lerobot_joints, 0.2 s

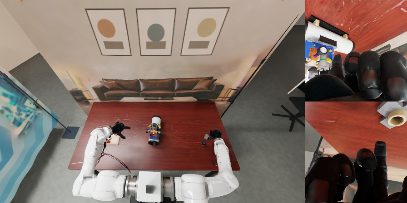R joints -76 -32 58 -52 -36 -6 -19, 487 -568 60, 18 30 -94, -86 51 0, 38, tips -58 -130 168, -30 -174 164, -30 -151 102, -14 -149 95, -2 -130 70. L joints 94 -43 -102 -112 34 -37 -43, 412 254 246, -14 -40 -91, 94 -34 0, 73, tips -57 113 204, -35 196 198, -1 133 118, 2 131 100, 14 126 83. Camera -71 -30 1282, 63 4 -77, 4 -100 -2
{"right_j1.pos": -76.3, "right_j2.pos": -32.5, "right_j3.pos": 58.3, "right_j4.pos": -52.0, "right_j5.pos": -36.1, "right_j6.pos": -6.3, "right_j7.pos": -18.7, "right_grip.pos": 40, "right_thumb_x.pos": -58.3, "right_thumb_y.pos": -130.1, "right_thumb_z.pos": 167.6, "right_index_x.pos": -29.6, "right_index_y.pos": -173.6, "right_index_z.pos": 164.2, "right_middle_x.pos": -30.2, "right_middle_y.pos": -150.7, "right_middle_z.pos": 101.8, "right_ring_x.pos": -13.8, "right_ring_y.pos": -149.1, "right_ring_z.pos": 95.1, "right_little_x.pos": -2.5, "right_little_y.pos": -130.1, "right_little_z.pos": 69.8, "left_j1.pos": 93.5, "left_j2.pos": -43.1, "left_j3.pos": -101.6, "left_j4.pos": -112.4, "left_j5.pos": 33.8, "left_j6.pos": -36.9, "left_j7.pos": -42.8, "left_grip.pos": 79, "left_thumb_x.pos": -57.1, "left_thumb_y.pos": 112.6, "left_thumb_z.pos": 203.8, "left_index_x.pos": -34.6, "left_index_y.pos": 196.2, "left_index_z.pos": 198.4, "left_middle_x.pos": -0.9, "left_middle_y.pos": 133.1, "left_middle_z.pos": 117.8, "left_ring_x.pos": 2.3, "left_ring_y.pos": 131.3, "left_ring_z.pos": 99.7, "left_little_x.pos": 14.2, "left_little_y.pos": 125.9, "left_little_z.pos": 83.2}

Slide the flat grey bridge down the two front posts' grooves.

{"right_j1.pos": -74.3, "right_j2.pos": -34.3, "right_j3.pos": 57.6, "right_j4.pos": -48.0, "right_j5.pos": -37.2, "right_j6.pos": -7.4, "right_j7.pos": -19.5, "right_grip.pos": 41, "right_thumb_x.pos": -58.3, "right_thumb_y.pos": -130.0, "right_thumb_z.pos": 167.6, "right_index_x.pos": -29.6, "right_index_y.pos": -173.5, "right_index_z.pos": 164.2, "right_middle_x.pos": -30.2, "right_middle_y.pos": -150.7, "right_middle_z.pos": 101.8, "right_ring_x.pos": -13.8, "right_ring_y.pos": -149.1, "right_ring_z.pos": 95.1, "right_little_x.pos": -2.6, "right_little_y.pos": -130.1, "right_little_z.pos": 69.5, "left_j1.pos": 93.5, "left_j2.pos": -43.1, "left_j3.pos": -101.6, "left_j4.pos": -112.4, "left_j5.pos": 33.8, "left_j6.pos": -36.9, "left_j7.pos": -42.8, "left_grip.pos": 81, "left_thumb_x.pos": -56.5, "left_thumb_y.pos": 113.0, "left_thumb_z.pos": 203.9, "left_index_x.pos": -34.0, "left_index_y.pos": 195.6, "left_index_z.pos": 198.4, "left_middle_x.pos": -0.9, "left_middle_y.pos": 133.1, "left_middle_z.pos": 117.8, "left_ring_x.pos": 2.2, "left_ring_y.pos": 131.4, "left_ring_z.pos": 99.6, "left_little_x.pos": 14.3, "left_little_y.pos": 125.8, "left_little_z.pos": 83.4}
